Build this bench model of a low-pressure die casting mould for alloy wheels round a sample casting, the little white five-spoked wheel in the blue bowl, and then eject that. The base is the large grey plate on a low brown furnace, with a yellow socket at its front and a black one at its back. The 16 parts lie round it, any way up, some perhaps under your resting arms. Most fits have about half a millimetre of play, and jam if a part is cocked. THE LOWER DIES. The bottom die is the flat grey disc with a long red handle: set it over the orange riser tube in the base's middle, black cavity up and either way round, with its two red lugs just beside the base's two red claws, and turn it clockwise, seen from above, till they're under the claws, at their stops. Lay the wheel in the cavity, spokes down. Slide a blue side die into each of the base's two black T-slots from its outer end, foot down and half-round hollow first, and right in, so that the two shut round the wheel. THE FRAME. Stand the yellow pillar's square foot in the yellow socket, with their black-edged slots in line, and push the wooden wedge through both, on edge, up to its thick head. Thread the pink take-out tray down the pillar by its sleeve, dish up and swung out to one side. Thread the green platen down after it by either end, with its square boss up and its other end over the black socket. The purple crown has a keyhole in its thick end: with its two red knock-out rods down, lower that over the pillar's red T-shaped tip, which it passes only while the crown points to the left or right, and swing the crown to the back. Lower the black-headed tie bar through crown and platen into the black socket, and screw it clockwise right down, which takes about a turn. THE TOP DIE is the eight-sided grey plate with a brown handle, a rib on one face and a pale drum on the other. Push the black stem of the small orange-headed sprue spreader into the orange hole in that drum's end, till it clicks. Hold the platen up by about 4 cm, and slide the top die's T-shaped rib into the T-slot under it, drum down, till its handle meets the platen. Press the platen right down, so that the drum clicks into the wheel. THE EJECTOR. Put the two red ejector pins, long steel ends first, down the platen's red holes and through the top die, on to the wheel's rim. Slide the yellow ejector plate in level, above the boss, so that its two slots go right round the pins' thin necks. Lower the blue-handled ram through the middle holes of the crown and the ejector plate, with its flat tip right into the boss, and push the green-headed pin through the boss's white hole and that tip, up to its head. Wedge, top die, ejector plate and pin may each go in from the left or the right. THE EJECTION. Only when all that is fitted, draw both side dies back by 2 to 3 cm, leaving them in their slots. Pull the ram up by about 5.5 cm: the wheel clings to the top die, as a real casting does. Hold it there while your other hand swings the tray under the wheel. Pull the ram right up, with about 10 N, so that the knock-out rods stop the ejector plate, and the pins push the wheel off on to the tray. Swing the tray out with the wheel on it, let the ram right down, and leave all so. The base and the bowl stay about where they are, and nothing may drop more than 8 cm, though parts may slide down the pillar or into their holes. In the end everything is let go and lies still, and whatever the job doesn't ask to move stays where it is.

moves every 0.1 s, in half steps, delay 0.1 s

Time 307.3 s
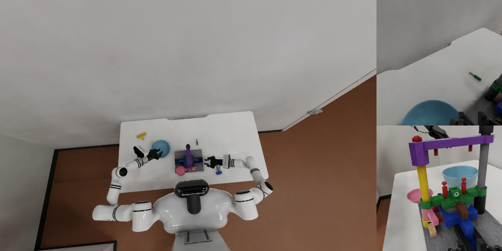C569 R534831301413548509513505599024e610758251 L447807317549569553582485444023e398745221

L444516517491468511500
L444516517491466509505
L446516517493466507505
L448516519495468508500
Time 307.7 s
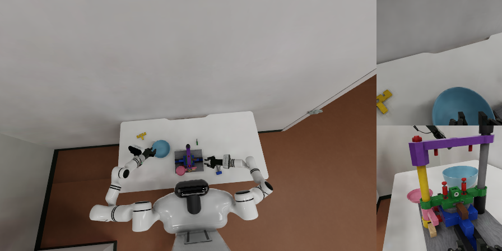C569 R534831301413548509513505599024e610758251 L435810321532575558593487466026e397743221

L450518517493466507500
L454522520495464508500
L460528522497466506500
L470540521498466504500
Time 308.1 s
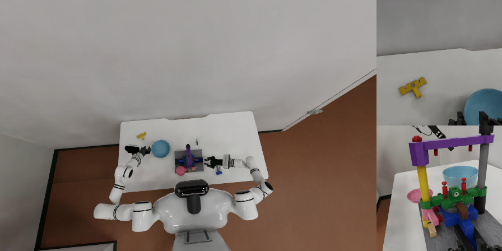C569 R534831301413548509513505599024e610758251 L422815326509579561600493496027e402750223

L470550521499462506500
L480558520501464506500
L488560517502468504500
L497544510500478500500
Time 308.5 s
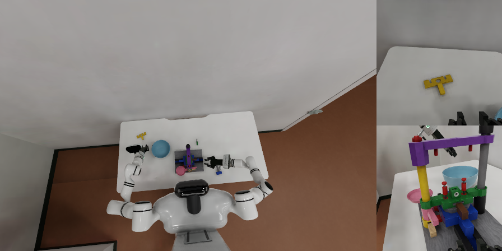C569 R534831301413548509513505599024e610758251 L414825330487577562597498522027e412760226

L499536508500484500500
L493532509502482502500
L499532508500484500500
L501524508500488500500e521512514
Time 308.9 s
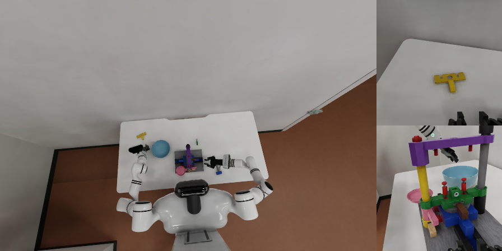C569 R534831301413548509513505599024e610758251 L413832332479577560594499534027e420766229

L499518508502490500500
L504514504
L504514502500496500500
L500512504500494500500
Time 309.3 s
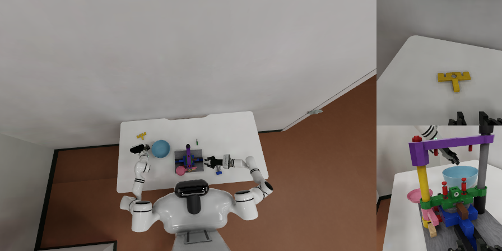C569 R534831301413548509513505599024e610758251 L412835333475576560592500539027e424768231

L502514504500494500500
L500514504502492500500
L502512504502494500500
L504508502e493496507
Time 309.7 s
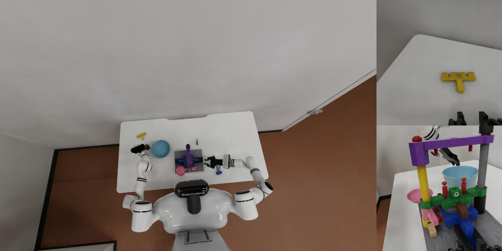C569 R534831301413548509513505599024e610758251 L411837334471575559590500543027e426769232

L504502500e487494505
hold
hold
L504500498
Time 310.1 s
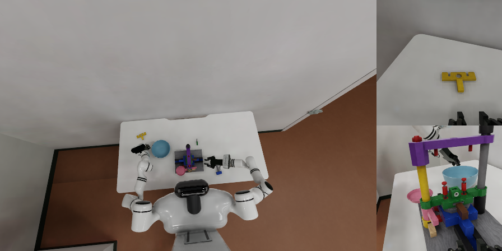C569 R534831301413548509513505599024e610758251 L411837334471575559590500543027e425768233

L504500498
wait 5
L492510519
L482518536
L472518556
